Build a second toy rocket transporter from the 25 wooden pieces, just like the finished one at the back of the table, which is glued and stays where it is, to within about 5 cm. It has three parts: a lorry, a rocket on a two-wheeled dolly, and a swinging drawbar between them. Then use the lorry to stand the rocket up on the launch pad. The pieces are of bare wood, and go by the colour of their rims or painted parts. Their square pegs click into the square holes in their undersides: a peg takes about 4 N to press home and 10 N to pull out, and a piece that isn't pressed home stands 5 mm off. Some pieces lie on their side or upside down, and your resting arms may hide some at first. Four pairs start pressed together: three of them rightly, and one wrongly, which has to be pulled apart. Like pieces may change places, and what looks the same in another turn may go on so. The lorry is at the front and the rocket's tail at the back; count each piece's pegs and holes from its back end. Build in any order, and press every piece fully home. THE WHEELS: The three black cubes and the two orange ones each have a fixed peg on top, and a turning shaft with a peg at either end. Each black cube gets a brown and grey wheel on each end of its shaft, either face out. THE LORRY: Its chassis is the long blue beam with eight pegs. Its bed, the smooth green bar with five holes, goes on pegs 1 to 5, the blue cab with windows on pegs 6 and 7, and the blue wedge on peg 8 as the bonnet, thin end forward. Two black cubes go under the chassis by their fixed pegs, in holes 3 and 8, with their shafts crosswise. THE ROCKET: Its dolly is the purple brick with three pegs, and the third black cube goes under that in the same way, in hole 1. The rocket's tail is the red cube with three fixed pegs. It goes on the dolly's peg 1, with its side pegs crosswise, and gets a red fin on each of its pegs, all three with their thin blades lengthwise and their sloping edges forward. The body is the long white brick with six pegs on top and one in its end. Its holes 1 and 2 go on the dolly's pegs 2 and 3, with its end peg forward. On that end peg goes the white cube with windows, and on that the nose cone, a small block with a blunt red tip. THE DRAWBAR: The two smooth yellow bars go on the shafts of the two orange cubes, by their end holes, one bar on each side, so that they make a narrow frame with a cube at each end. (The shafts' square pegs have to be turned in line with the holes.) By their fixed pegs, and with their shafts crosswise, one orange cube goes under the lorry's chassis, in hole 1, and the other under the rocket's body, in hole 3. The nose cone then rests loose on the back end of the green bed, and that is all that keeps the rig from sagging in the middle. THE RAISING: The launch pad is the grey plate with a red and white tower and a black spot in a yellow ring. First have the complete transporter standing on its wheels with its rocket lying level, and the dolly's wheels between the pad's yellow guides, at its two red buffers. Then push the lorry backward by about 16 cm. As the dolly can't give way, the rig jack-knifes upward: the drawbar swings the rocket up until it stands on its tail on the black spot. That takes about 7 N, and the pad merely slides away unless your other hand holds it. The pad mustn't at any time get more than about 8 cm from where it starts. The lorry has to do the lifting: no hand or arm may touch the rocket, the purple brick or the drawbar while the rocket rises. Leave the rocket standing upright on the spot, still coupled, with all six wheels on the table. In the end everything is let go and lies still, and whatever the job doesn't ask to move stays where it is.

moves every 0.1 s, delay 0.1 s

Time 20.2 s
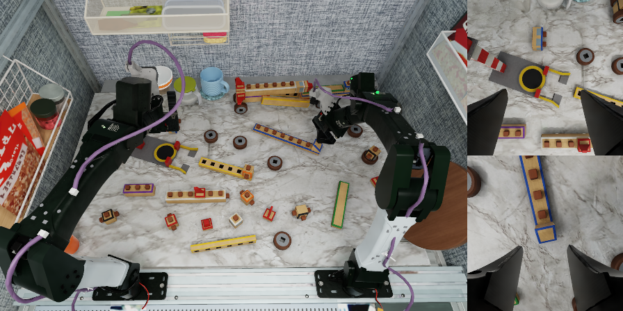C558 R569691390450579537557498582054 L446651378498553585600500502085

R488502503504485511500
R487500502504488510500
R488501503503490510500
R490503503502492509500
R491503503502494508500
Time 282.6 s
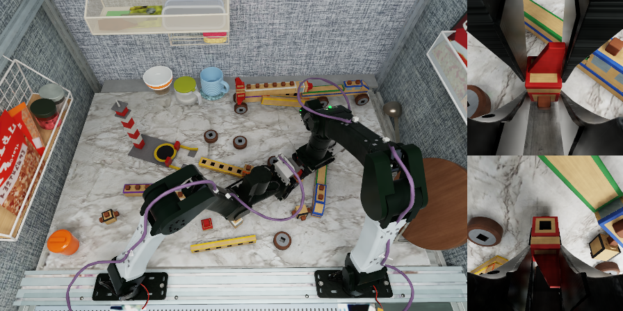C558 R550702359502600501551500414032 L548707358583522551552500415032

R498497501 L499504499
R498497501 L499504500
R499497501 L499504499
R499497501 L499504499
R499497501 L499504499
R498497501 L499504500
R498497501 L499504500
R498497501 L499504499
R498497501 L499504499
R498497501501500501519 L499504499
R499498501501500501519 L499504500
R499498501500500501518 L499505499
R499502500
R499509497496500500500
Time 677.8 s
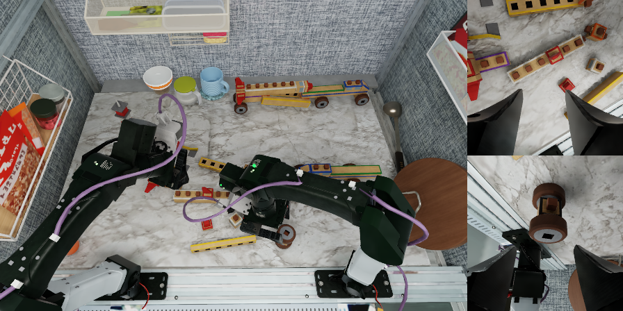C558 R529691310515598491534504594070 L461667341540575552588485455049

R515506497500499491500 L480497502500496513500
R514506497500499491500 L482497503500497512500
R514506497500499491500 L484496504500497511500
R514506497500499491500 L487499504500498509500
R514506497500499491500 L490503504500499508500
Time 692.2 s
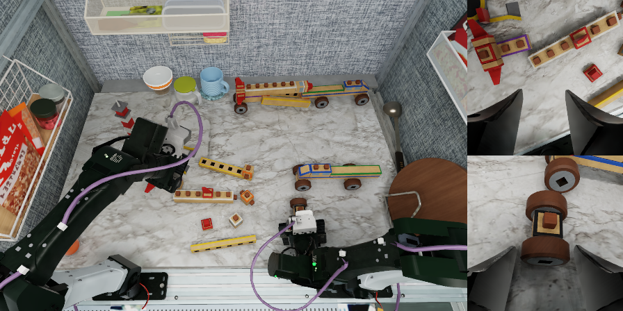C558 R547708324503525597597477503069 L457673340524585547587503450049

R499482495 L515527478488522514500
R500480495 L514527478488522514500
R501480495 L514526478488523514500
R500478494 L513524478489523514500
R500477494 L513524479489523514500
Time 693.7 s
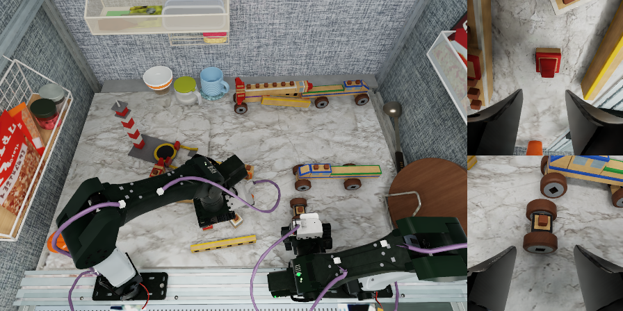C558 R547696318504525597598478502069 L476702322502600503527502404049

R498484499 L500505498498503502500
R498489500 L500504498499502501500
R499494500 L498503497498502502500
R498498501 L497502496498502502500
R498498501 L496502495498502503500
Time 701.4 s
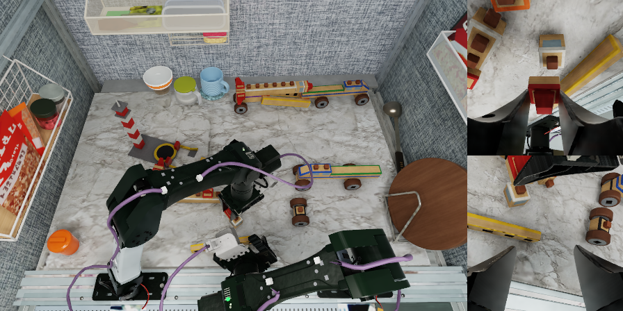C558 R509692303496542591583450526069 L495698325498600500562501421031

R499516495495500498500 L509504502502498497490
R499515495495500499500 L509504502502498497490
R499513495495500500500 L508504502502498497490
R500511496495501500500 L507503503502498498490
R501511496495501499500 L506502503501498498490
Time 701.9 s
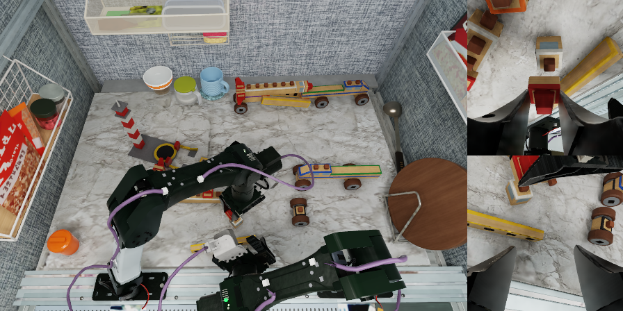C558 R508694302496542591582450527069 L496698324498600500562501421031

R502511496495501499500 L506502504501498498490
R502510496495501499500 L506501504502498498490
R502509496495501499500 L506500504502498497490
R502509496495501499500 L507500504502498497490
R502509497495501499500 L506500504502498497490
R502509497496500499500 L506500504502498497490
R501509497496500499500 L506499504502498497490
R501509497496501500500 L506499504502498498490
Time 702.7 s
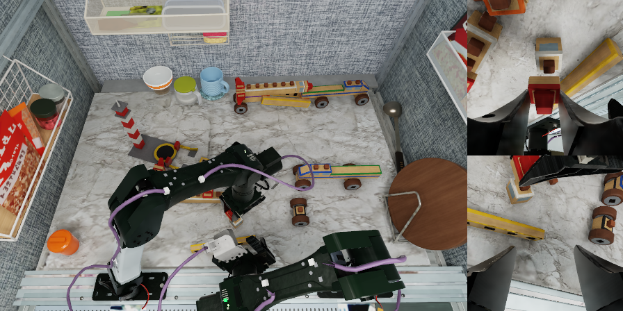C558 R508694302496543590582449527069 L496699324498600500562501422031

R502509497496501500500 L506499503502498498490
R502509497496501499500 L506499503502498498490
R502509497496501499500 L506499504502498498490
R502508497496501499500 L506499504502498498490
R502508497496501499500 L505499504502498498490
R502508497496501500500 L505499504502498498490
R502508497496501500500 L505499504502498498490
R502508497496501500500 L505499504502498498490
R502508497496501500500 L506499504502498498490
R502508497496501500500 L505499504502498498490
R502507497496501500500 L505499504501498498490
R502506498497500499500 L505499504
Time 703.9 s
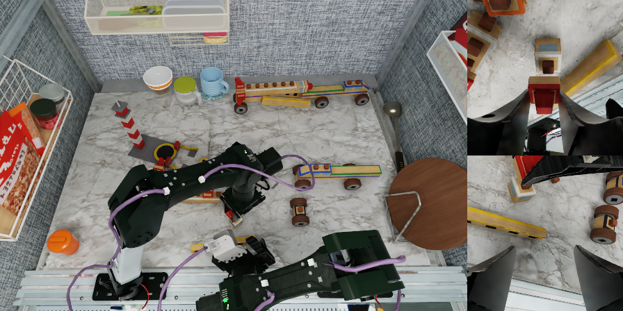C558 R508695302497544590582450528069 L497699324498600500563501422031

R503504499 L505499504
R503503500 L505499504
R504503500 L505499504
R504502500 L505498504502499498490
R504502501 L504498504502499498490
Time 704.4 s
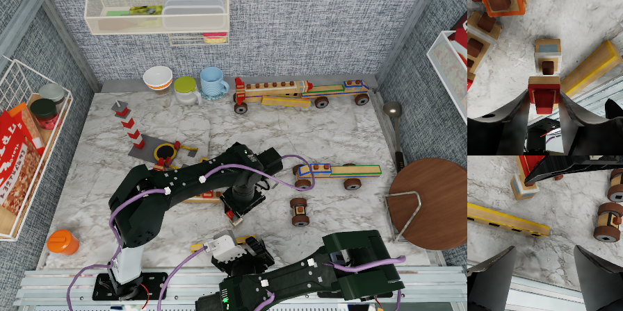C558 R507696301496546589582451528069 L497699324498600500563501423031

R504502501 L504498504
R504502501 L504498504
R504502501 L504498503
R504502501 L503498503
R504502501 L503498503
R502500500 L503498503
L503498503
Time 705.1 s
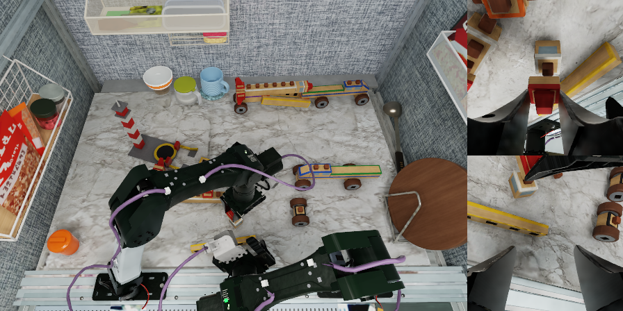C558 R508697301497546589581450529069 L497700324498600500564501423031

L503497503
L503498503
L502498502
L502497502
L502497502
L502497502
L502497502
L502497502
L502497502
L502497502
L502497502
L503500501501500498490
L505502500502500497490
L505504499502500497490
L503506498
L500507496
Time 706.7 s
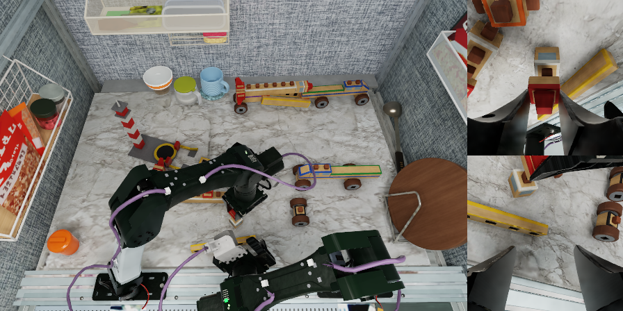C558 R509697301497546589581449529069 L499700325501600503564501423031

L499506497
L498504497
L498502498
L497502497
L497501497
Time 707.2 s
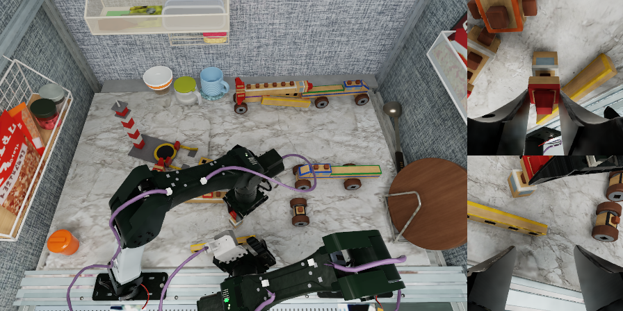C558 R509696301497546589581450529069 L499702325502600503564501423031

L497502497
L497502497
L497502497
L496501496
L496501496
L496502496
L496501496
L497501497
L497501497
L497501497
L497501497
L497501497
L497501497
L497501497
L498500498
L499499499
L499498499
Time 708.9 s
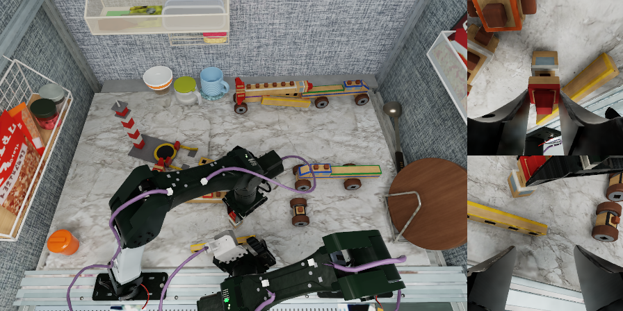C558 R509696301497546589581450529069 L499702324501600503564501423031

L499498499
L499498499
L499498499
L499498499
L499498499
L499498499
L500498500
L500497500
L501497500
L501497500
L502496501
L502496501
L502496501
L502496501
L502496501
L502496501
L502496501
L502496501
L502496501
L502497501
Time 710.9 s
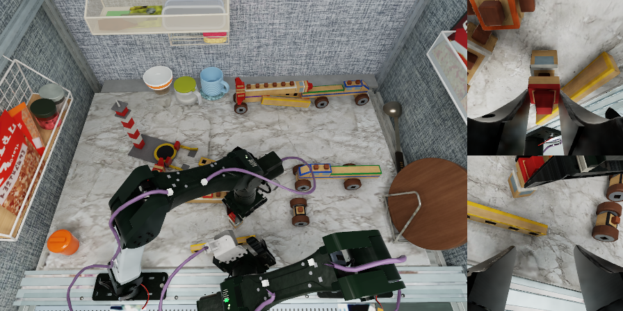C558 R509696301497546589581450529069 L498703324501600502564501423031

L502497501
L501498501
L501498501
L501498501
L501498501
L501499501
L501499501
L501499501
L501499501
L501499501
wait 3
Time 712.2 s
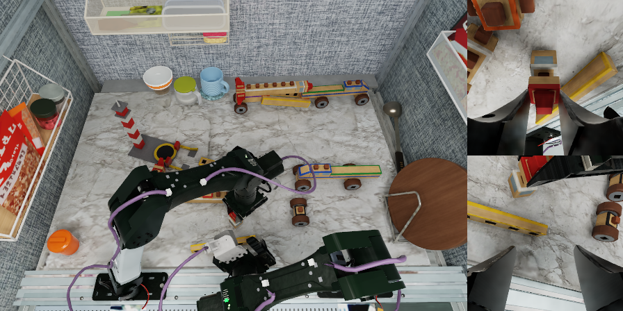C558 R508696301497546589581450529069 L499702324502600503564501423031

hold
L498506500499500502490
L497512499497500504490
L497514499497500504490
L497516498497500505490
L496520498497500505490
L495524498497500505490
L495527498497500505490
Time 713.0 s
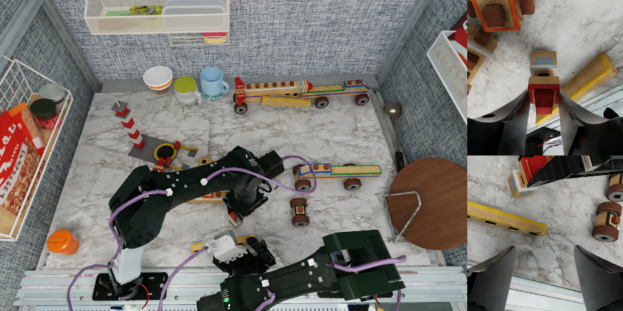C558 R508696301497546589581450529069 L499702324501600503564501423031

L495530498498500505490
L494533498498500505490
L493536497498500506490
L493536497498500506490
L493536497498500506490
L493536497497500506490
L493536497497500506490
L494529497498500505490
L495521498499500503490
L496514498
L497507499500500501490
L497507499
L497507498
L497508499
L497508499
L497508498
L497508498
L497508499
L497508499
L497508499
L497508499
L497508499
L497508498
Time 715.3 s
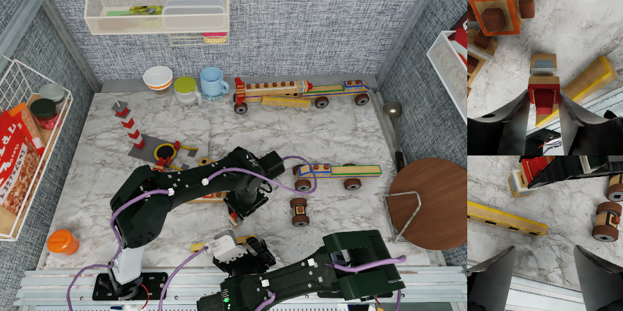C558 R508696301497546589581450529069 L500703325502600503564501423031

L497507499
L497507499
L497507499
L497507499
L498493499
L500478500500500500490
L500467500
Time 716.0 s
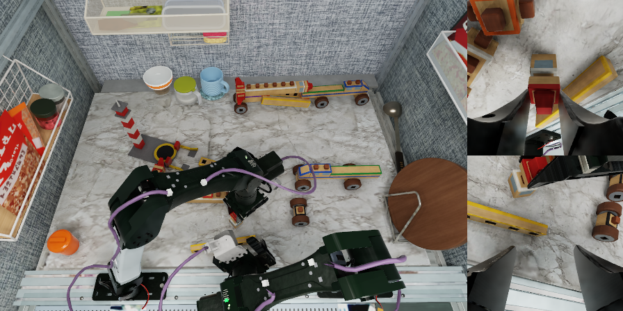C558 R508696301497546589581450529069 L499703325502600504564502423031

L500458500
L502464492499500500490
L500474483497499502490
L498483483497499503490
L499486487497499502490
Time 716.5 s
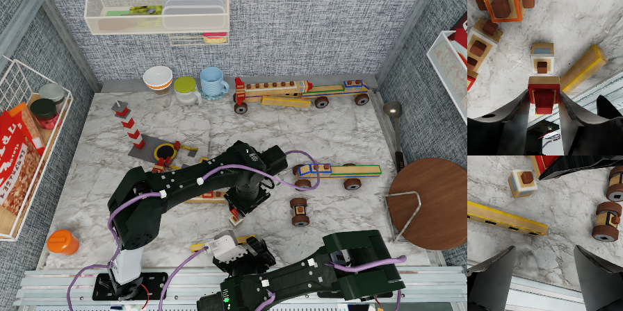C558 R508696301497546589581450529069 L500696323501600504564502423031

L499492496
L499497501
L498501503
L499504503
L498506503
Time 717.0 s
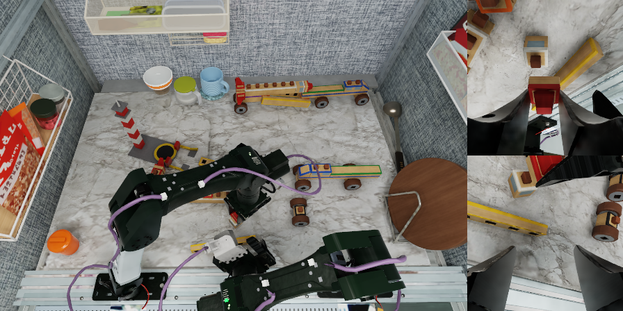C558 R508696301497546589581450529069 L500696321500600503564502423031

L498507503
L497507504
L497508505
L497506505
L498503504
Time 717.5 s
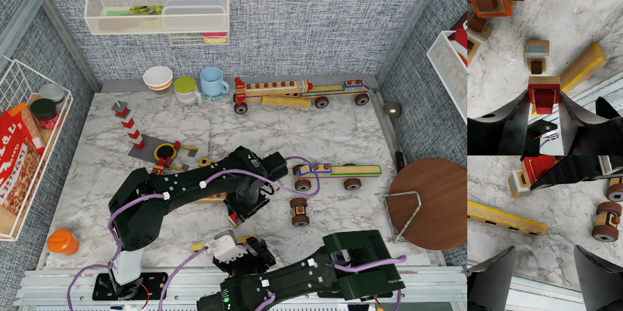C558 R508696301497546589581450529069 L499699322500600503564502423031

L499501503
L499500502
L498500502
L498500502
L498500502
L498500502
L498500502
L498500501
L498500501
L498500501
L498500501
L498500501
hold
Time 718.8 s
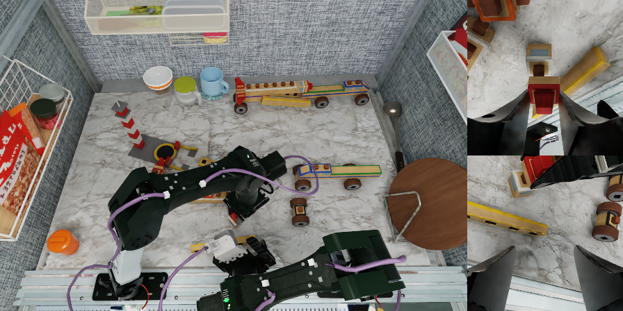C558 R508696301497546589581450529069 L499699323500600503565502424031

hold
hold
hold
hold
hold
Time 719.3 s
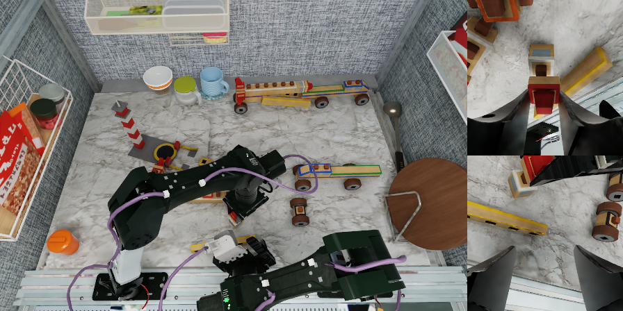C558 R508696301497546589581450529069 L499699323500600503564502424031

hold
hold
hold
hold
hold
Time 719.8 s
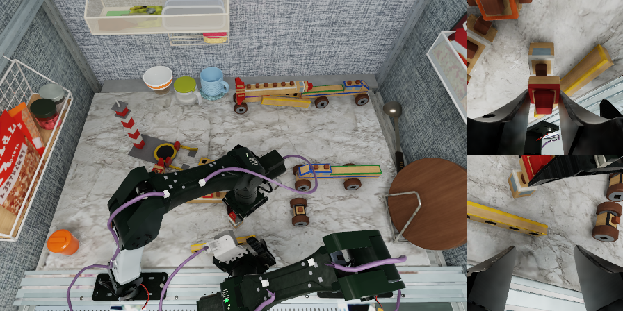C558 R508696301497546589581450529069 L499699323500600502564502423031

hold
hold
hold
L502499501
L502499501
hold
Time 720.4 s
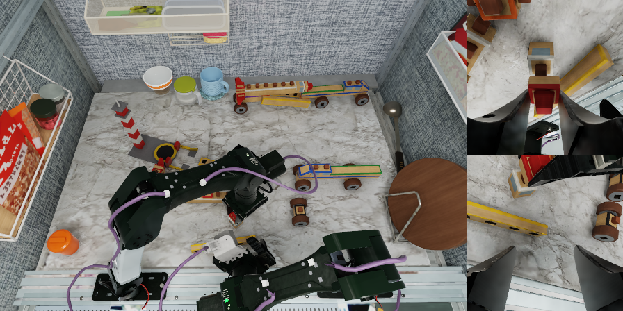C558 R508696301497546589581450529069 L499699323500600502564502423031

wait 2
L499500502500501498490
L498501504499501496490
L498503505499501496490
L498504505500501496490
L499506502500501497490
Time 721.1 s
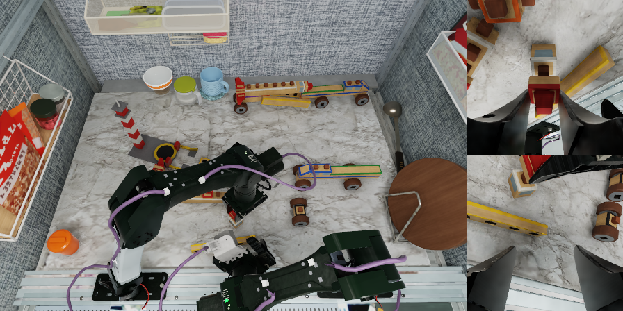C558 R508696301497546589581450529069 L499699324502600501564500424031

L499507498
L499505498
L499504498
L499503499
L498503498
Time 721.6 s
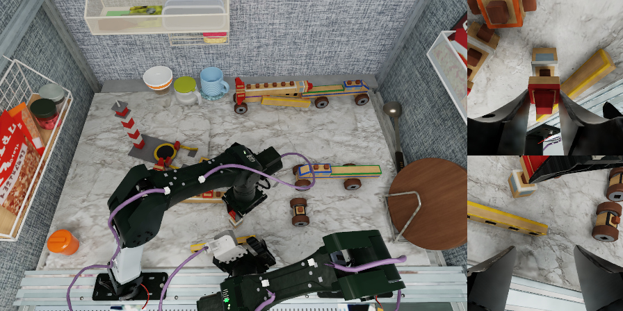C558 R508696301497546589581450529069 L499700325503600501564499423031

L498503498
L498503498
L498503498
L498503498
L498503498
L498501499
hold
L501496501
L501496501
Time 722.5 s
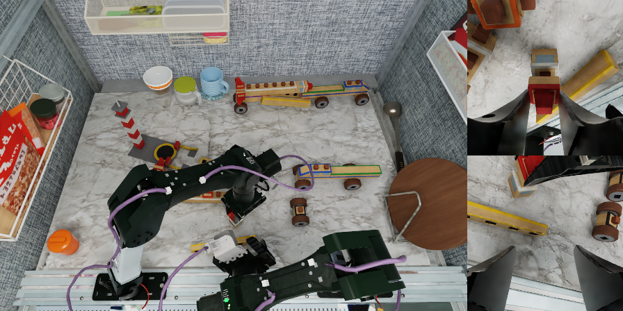C558 R508696301497546589581450529069 L498702324502600500564499423031

L501496500
L500496500
L500495500
L500495500
L500495500
L500495500
L500495500
L500495500
L500495500
L500495500
L501497500
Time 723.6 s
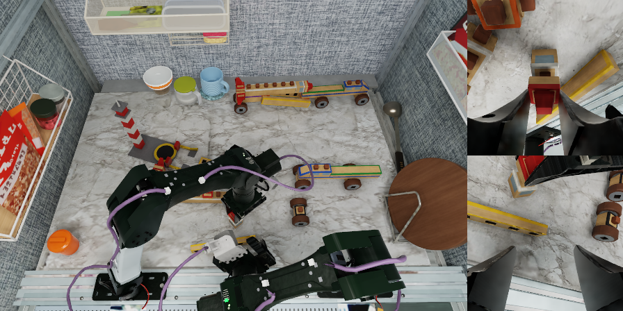C558 R508696301497546589581450529069 L498702324503600500564498423031

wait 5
L501502500
L501503500
L501502500
L501502500
L501502500
L501502500
L501502500
L501502500
L501502500
L501502500
L501502500
L501502500
L501502500
L500502500
L499508499499500502490
L498514499498500504490
L498515498498500505490
L497514498498500505490
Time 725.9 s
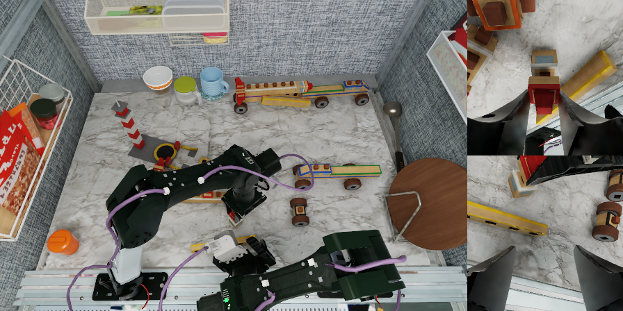C558 R508696301497546589581450529069 L498702324503600500564498423031

L498513499499500503490
L498513500
L497516500501499503490
L497520500501499504490
L497523500501499504490
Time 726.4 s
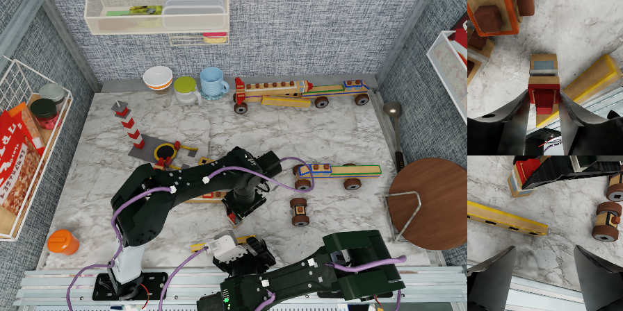C558 R508696301497546589581450529069 L498705324501600499564498423031

L497526499501499505490
L497524499501499504490
L497524499501499504490
L497523499500499504490
L497523499500499504490
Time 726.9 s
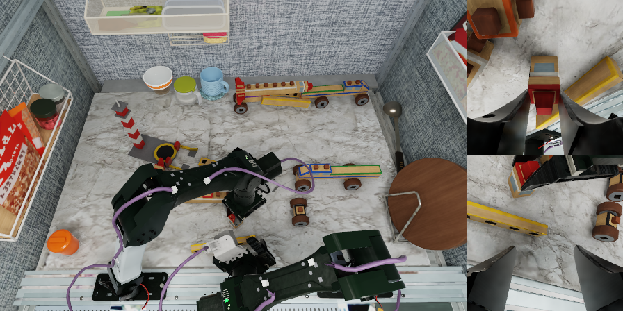C558 R508696301497546589581450529069 L498706324501600499564499423031

L498516500501499503490
L499509500501500502490
L500501500502499501490
L501494501502499499490
L501494501
L500495501
L500495501
L500495501
L500495501
L500495501
L500495501
L500495501
L500495501
L500496501
L499497500
L499497500
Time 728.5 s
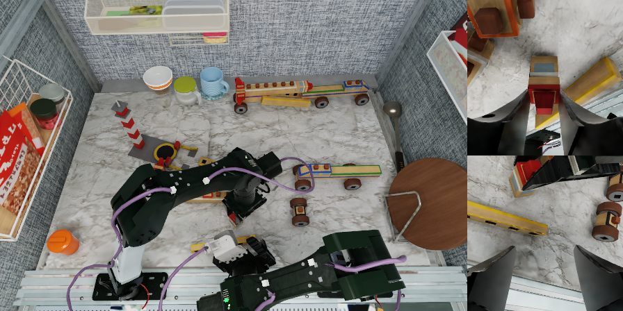C558 R508696301497546589581450529069 L499705324501600500564499423031

L499497500
L499497500
L499497500
L499497500
L499497500
L499498500
L498499500
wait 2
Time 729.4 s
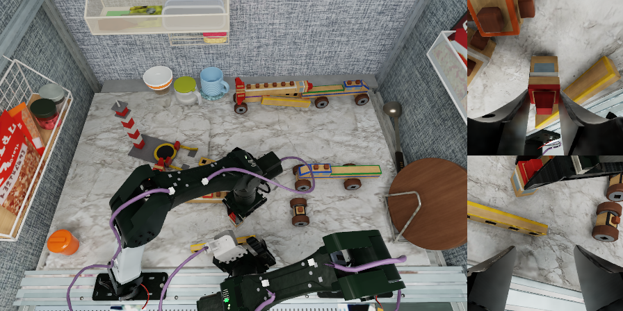C558 R508696301497546589581450529069 L499704324502600501564500423031

hold
hold
L498501499500500501519
L498501500500500501519
L498501500500500501518
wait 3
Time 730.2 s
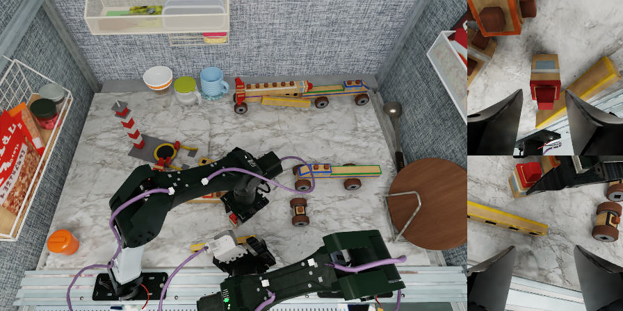C558 R508696301497546589581450529069 L499704324502600502564500423049

hold
L499487499
L499474499
L493464506500507500500
L490456514501513499500
L482461521501520499500
L476469526500525501500
L471478528500528502500
